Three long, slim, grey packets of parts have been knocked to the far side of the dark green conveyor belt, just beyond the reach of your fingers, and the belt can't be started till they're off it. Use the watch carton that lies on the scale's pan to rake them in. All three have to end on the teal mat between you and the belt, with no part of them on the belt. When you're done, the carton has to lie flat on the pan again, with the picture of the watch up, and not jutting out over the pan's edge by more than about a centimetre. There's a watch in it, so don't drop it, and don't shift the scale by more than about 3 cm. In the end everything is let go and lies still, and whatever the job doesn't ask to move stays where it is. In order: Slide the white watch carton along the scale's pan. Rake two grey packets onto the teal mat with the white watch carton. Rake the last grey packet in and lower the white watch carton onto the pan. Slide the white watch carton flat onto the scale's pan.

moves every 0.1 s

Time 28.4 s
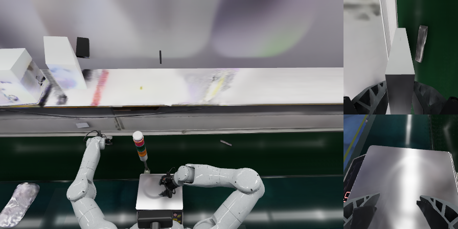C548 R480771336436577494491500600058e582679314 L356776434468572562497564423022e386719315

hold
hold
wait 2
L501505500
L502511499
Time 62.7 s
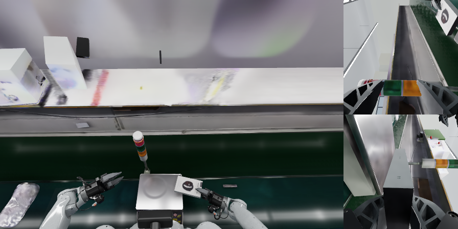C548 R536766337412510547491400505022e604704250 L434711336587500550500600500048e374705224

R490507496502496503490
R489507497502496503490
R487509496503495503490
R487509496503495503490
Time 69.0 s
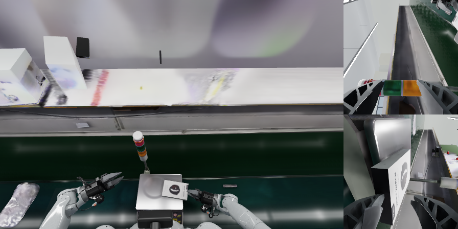C548 R524774335410526535474404506042e606706257 L434711336587500550500600500048e374705224

R485499501
R485498500
R485499501
R485499501
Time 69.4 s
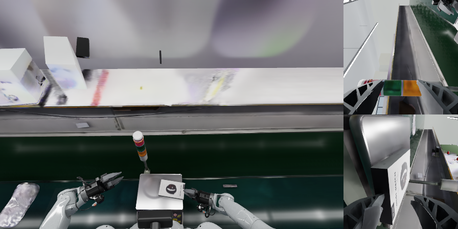C548 R518774336410526535474404506042e606706260 L434711336587500550500600500048e374705224

R486499500
R486499500
R484499501
R485499500
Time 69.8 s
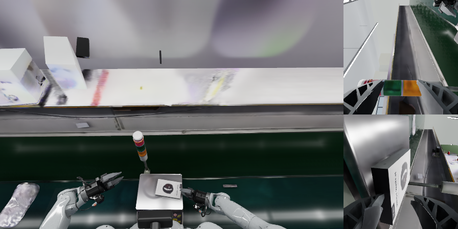C548 R513774337410526535474404506042e606706264 L434711336587500550500600500048e374705224

R489499499
R492499500
R506489499
R518478497
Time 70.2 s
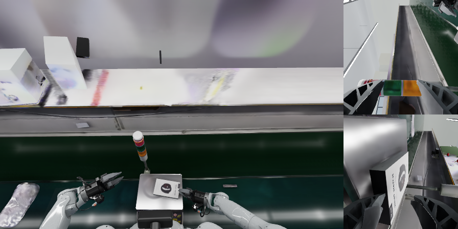C548 R512772336409526533475404507042e606706262 L434711336587500550500600500048e374705224

R532467500
R538460500
R542458501e491489456
R542457500e490486465
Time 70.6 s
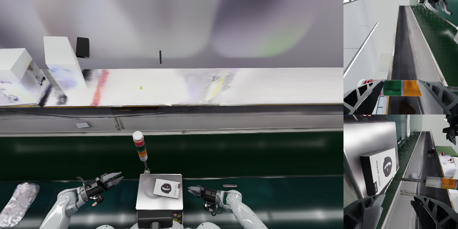C548 R526756334409526533475403506042e603704245 L434711336587500550500600500048e374705224

R526476499
R511493501
hold
hold
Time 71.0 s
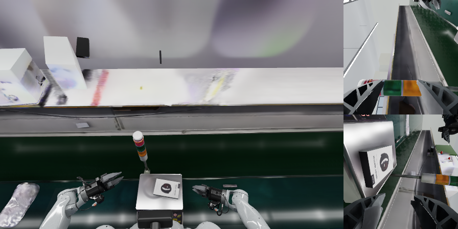C548 R531753334410526534474404506042e601702240 L434711336587500550500600500048e374705224

hold
hold
hold
hold
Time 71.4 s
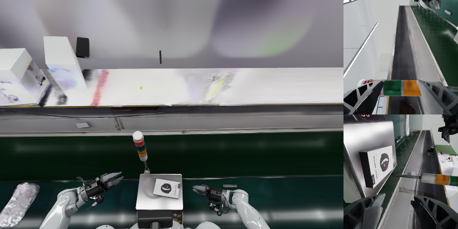C548 R531753334410526534474404506042e601702240 L434711336587500550500600500048e374705224

hold
hold
hold
hold
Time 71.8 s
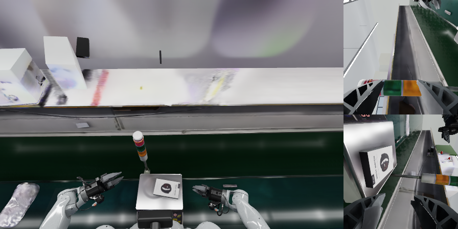C548 R531753334410526534474404506042e601702240 L434711336587500550500600500048e374705224

hold
hold
hold
hold
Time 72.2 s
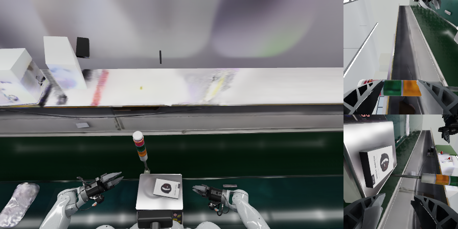C548 R531753334410526534474404506042e601702240 L434711336587500550500600500048e374705224

done
